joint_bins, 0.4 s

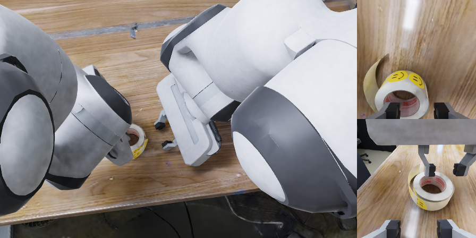R joints 37 33 -15 -127 86 128 -107, 437 22 38, -14 70 -70, 98 20 0, 38. L joints -1 25 -17 -139 -53 167 -21, 464 111 48, 6 -33 -94, 98 21 -1, 35. Camera 55 48 866, 45 -7 -89, -15 -99 0

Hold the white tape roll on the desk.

129 132 130 131 129 129 128 123 129 136 126 132 125 132 132 120
